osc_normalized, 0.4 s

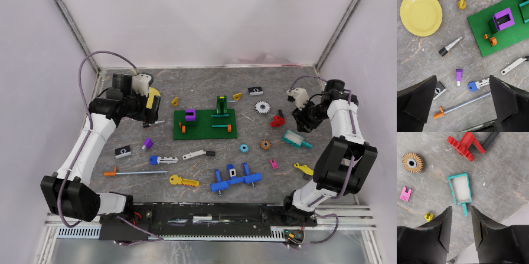R 327 -374 125, 35 30 -89, 71 -70 4, 32. L 329 228 219, 61 -24 -75, -37 -93 0, 87. Camera -160 0 962, 48 4 -88, 2 -100 -3

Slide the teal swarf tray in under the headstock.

[-0.097, -0.223, -0.121, 0.100, -0.055, 0.139, 0.28, 0.000, 0.000, 0.000, 0.000, 0.000, 0.000, -1.00]
